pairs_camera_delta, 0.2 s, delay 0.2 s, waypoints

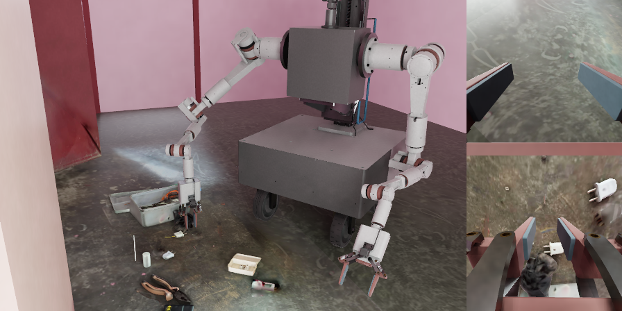R -174 282 1736, 1 95 31, -91 13 -38, 29. L 348 387 1215, -43 85 -32, -83 -23 52, 78. Base. Camera 955, 0 -94 -34

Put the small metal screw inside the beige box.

R: position x=+11 y=+15 z=-14 rotation rx=+1.1 ry=-3.3 rz=-0.7 grip=+1 | L: position x=-1 y=+0 z=+0 rotation rx=+0.2 ry=+0.1 rz=-0.1 | base forward=+0 left=+0 turn_left=+0.1
